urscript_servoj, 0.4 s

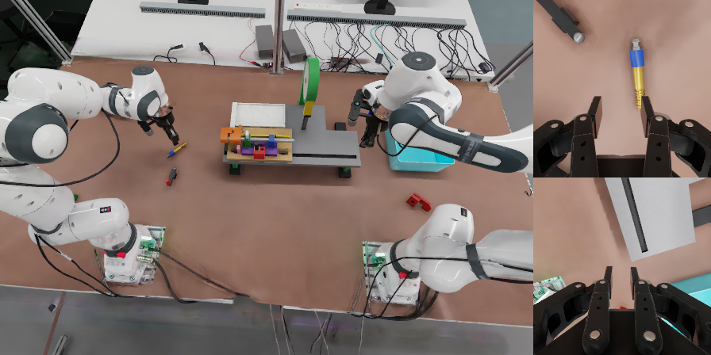R joints 67 -36 -32 -140 -19 109 -26, 343 -330 330, 1 0 -100, 96 -28 1, 22. L joints 18 5 -29 -140 0 137 -143, 437 421 112, -13 0 -99, 75 66 -10, 40. Camera -163 -22 1113, 41 2 -91, 7 -100 1
servoj([1.1763, -0.6199, -0.5579, -2.4445, -0.3331, 1.8961, -0.4576]) # right
rq_move(190) # right
servoj([0.3057, 0.0905, -0.5110, -2.4463, 0.0009, 2.3886, -2.5023]) # left
rq_move(138) # left

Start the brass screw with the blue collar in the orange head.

rq_move(191) # right
servoj([0.3168, 0.1343, -0.4475, -2.6150, 0.1532, 2.6981, -2.7028]) # left
rq_move(139) # left
